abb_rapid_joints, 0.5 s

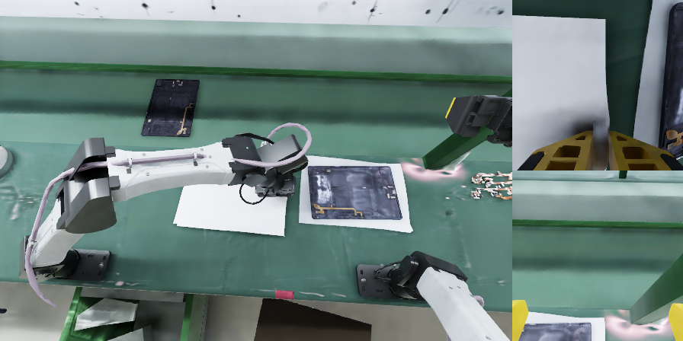R joints -18 51 65 -47 -14 -11, 272 -444 318, 85 -1 -53, 0 -100 2, 94. L joints -67 140 116 -43 3 -67, 213 -125 31, 11 -39 -92, -4 -92 38, 8. Camera -18 -70 653, 41 3 -91, 5 -100 -1
T_ROB_R: MoveAbsJ [-18.3,50.6,64.5,-47.3,-14.4,-10.8], vmax, fine, tool0;
T_ROB_R: g_MoveTo 94.0;
T_ROB_L: MoveAbsJ [-67.1,139.7,116.4,-43.1,3.2,-66.7], vmax, fine, tool0;
T_ROB_L: g_MoveTo 8.0;

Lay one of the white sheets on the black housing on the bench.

T_ROB_R: MoveAbsJ [-19.3,52.7,64.3,-49.3,-19.2,-16.3], vmax, fine, tool0;
T_ROB_R: g_MoveTo 54.0;
T_ROB_L: MoveAbsJ [-67.1,139.7,116.1,-42.9,3.5,-66.9], vmax, fine, tool0;
T_ROB_L: g_MoveTo 21.2;
